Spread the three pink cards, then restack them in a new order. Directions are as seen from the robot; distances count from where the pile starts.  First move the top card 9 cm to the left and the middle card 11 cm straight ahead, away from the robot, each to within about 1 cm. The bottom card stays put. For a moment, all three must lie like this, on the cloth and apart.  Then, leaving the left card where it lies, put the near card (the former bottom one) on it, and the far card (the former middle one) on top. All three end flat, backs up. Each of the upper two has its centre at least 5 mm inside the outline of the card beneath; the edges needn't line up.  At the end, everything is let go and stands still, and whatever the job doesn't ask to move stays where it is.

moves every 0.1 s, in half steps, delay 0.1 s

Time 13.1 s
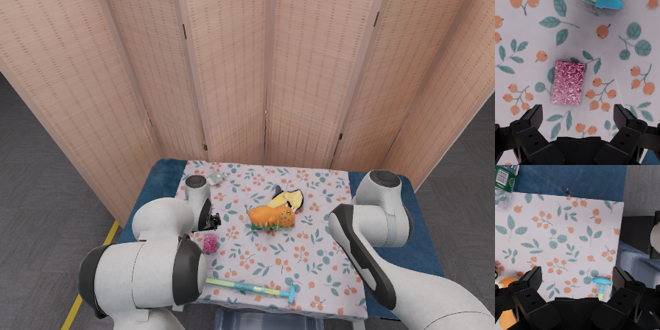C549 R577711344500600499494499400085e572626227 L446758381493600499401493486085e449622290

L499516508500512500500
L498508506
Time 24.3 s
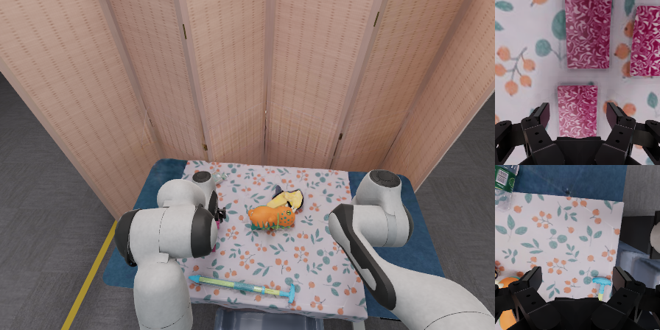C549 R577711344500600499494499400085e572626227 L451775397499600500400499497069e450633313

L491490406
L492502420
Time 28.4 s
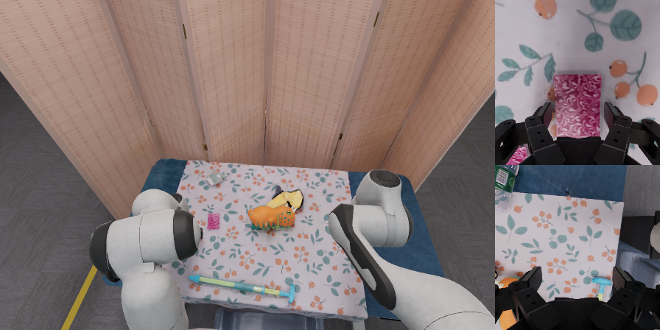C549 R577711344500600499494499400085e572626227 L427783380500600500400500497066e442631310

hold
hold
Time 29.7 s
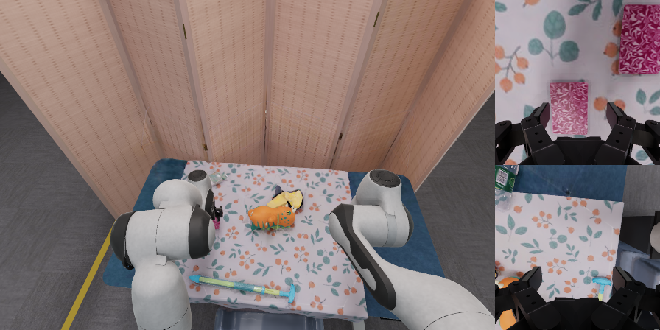C549 R577711344500600499494499400085e572626227 L450775404500600500400500497069e450635316

L509500513
L502498504
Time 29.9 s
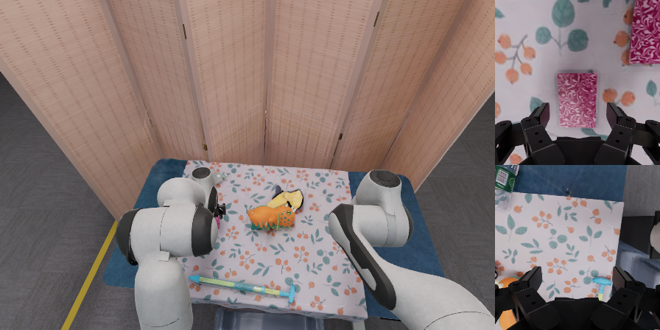C549 R577711344500600499494499400085e572626227 L451775406500600500400500497069e451636317

hold
hold
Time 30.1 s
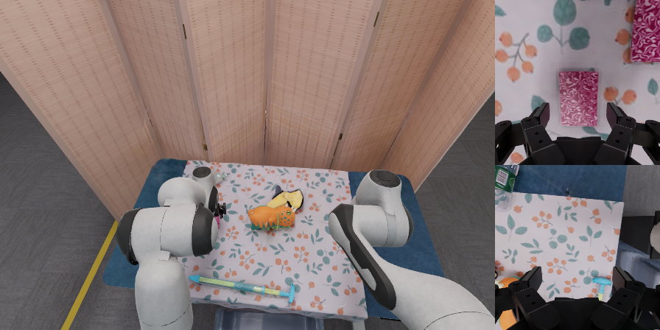C549 R577711344500600499494499400085e572626227 L452775406500600500400500497069e451637318

L498518500
L496538500
L496546502
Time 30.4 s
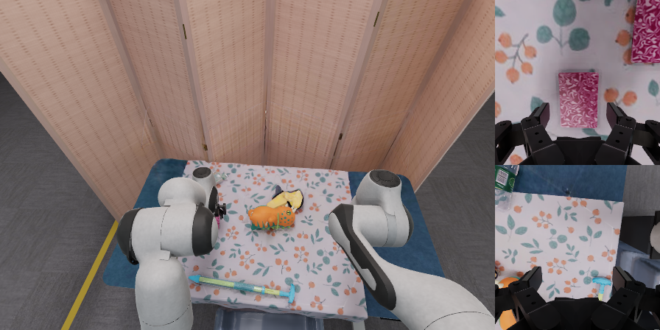C549 R577711344500600499494499400085e572626227 L451777406500600500400500497069e451637319

L498538504
L500516504
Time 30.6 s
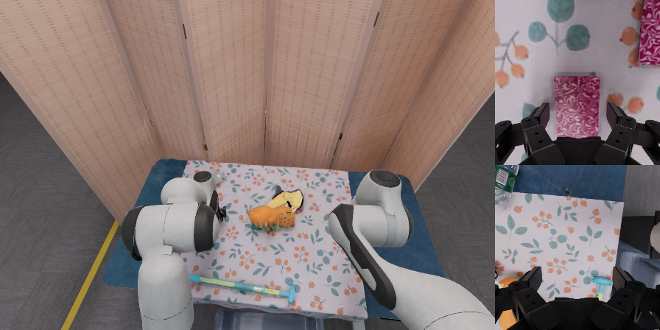C549 R577711344500600499494499400085e572626227 L451783406499600500400499496069e451640322

L500506504
L500502502500502500477
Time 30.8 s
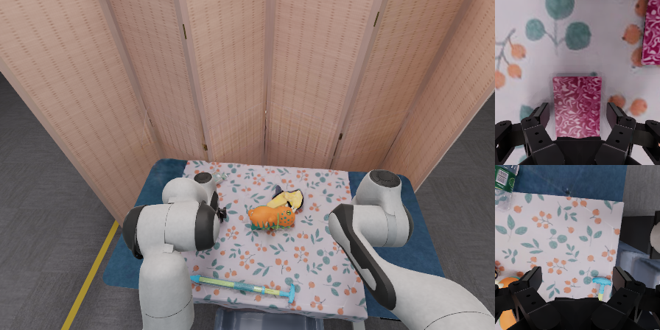C549 R577711344500600499494499400085e572626227 L451784406499600500400499496069e451641323

L500500502500502500477
L500500502500500500481
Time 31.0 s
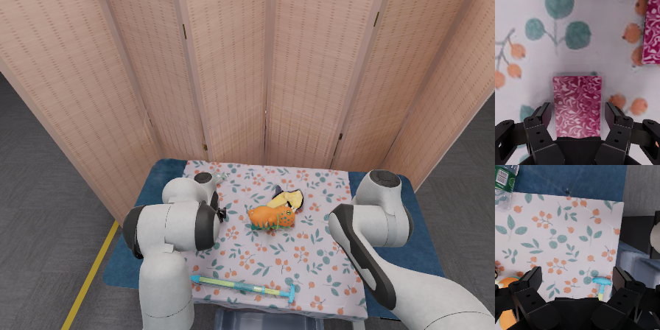C549 R577711344500600499494499400085e572626227 L451784406500600500400500497060e451641323

L498504498498498500491
L498498498498500500494
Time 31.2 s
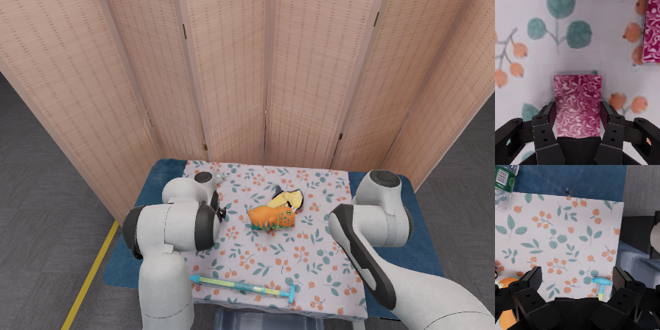C549 R577711344500600499494499400085e572626227 L451783406500600500400500497053e451641322

L498490498500500500494
L493480492500500500494
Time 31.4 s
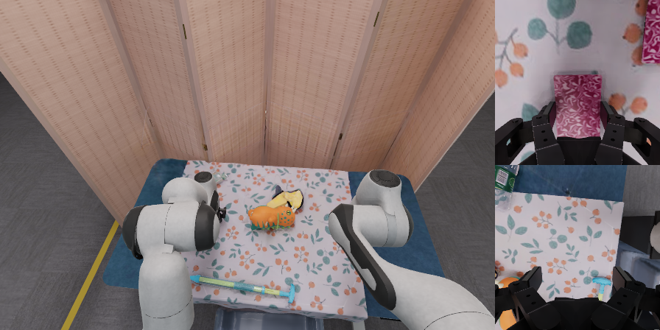C549 R577711344500600499494499400085e572626227 L451783406500600500400500497053e451640322

L487470487
L489480489
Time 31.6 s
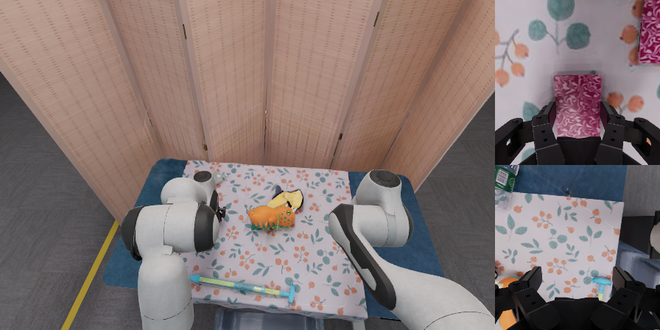C549 R577711344500600499494499400085e572626227 L451781406500600500400500496053e451639321

L496492496
hold
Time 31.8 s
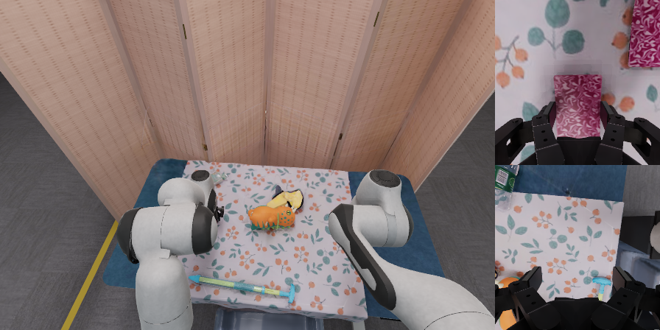C549 R577711344500600499494499400085e572626227 L450779405500600500400500496053e450638319

hold
hold
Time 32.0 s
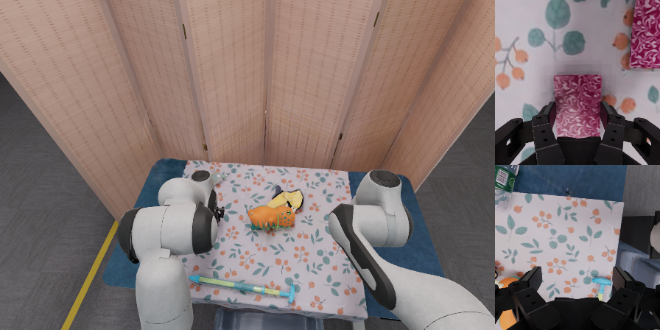C549 R577711344500600499494499400085e572626227 L450779405500600500400500497053e450638319

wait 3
L481488481
L463474460
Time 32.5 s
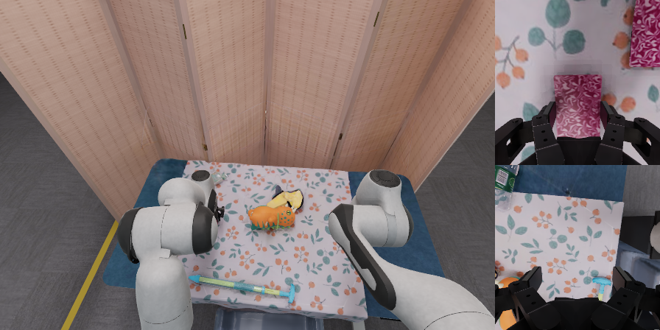C549 R577711344500600499494499400085e572626227 L449779405500600500400500497053e450637319

L439476432
L430488421
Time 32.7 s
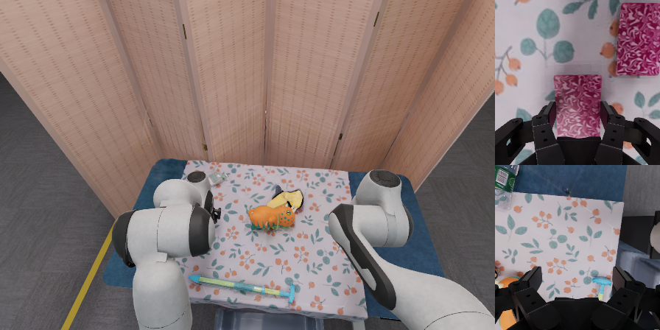C549 R577711344500600499494499400085e572626227 L445776400499600499400499496053e448635315

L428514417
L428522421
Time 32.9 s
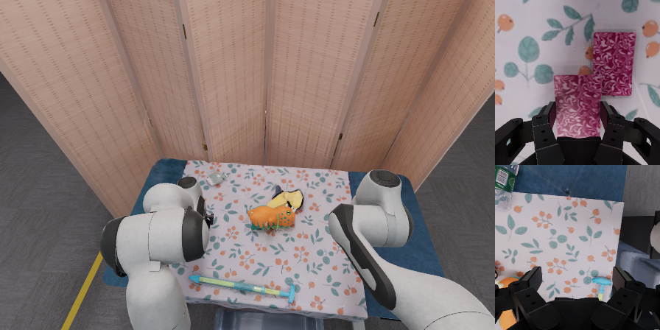C549 R577711344500600499494499400085e572626227 L437776391499600499400499496053e446631311

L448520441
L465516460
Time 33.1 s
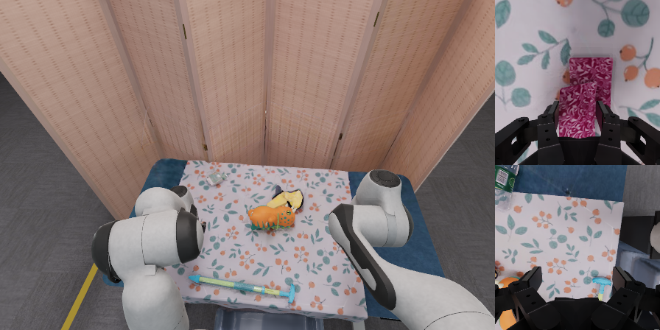C549 R577711344500600499494499400085e572626227 L428779382499600499400499496046e443630309

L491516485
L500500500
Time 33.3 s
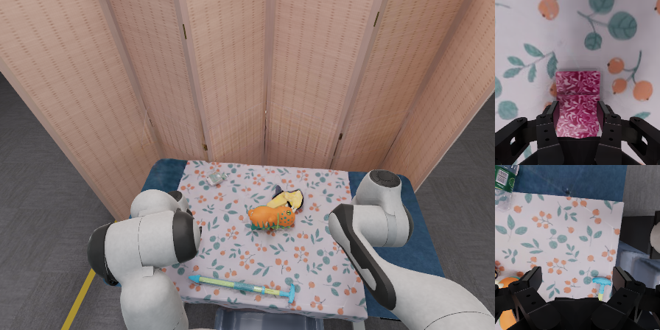C549 R577711344500600499494499400085e572626227 L427780380499600499400499497046e443630309

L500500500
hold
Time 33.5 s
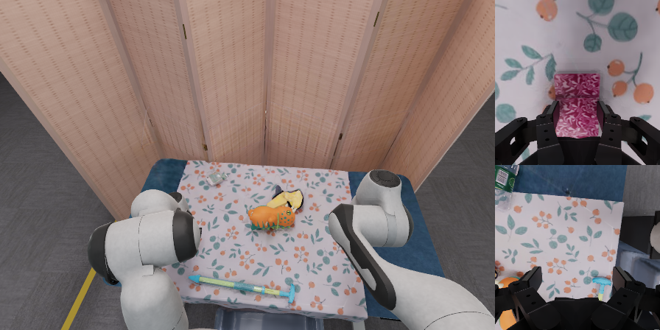C549 R577711344500600499494499400085e572626227 L427780381499600500400499497046e442630309

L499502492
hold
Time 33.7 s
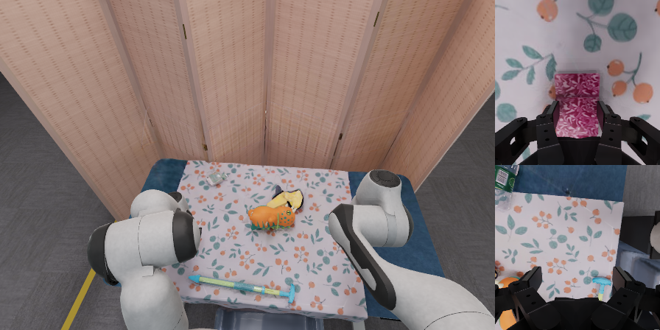C549 R577711344500600499494499400085e572626227 L427780380499600499400499497046e442630308

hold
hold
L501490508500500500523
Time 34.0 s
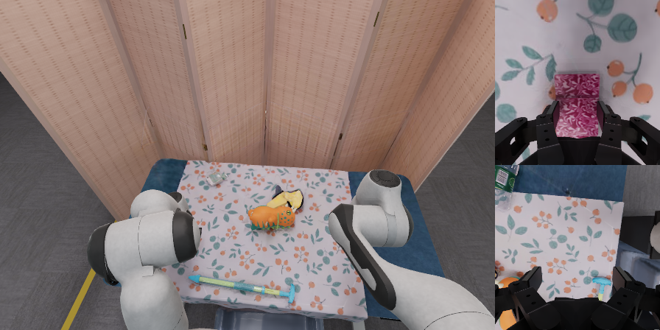C549 R577711344500600499494499400085e572626227 L427780380499600500400499497046e442630308

L499482518500502500523
L501478542500502500519
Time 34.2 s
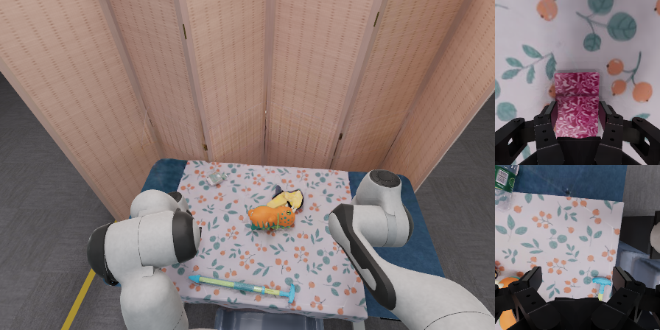C549 R577711344500600499494499400085e572626227 L427779381500600500400500497055e442630308

L502484560498504500509
L502494562
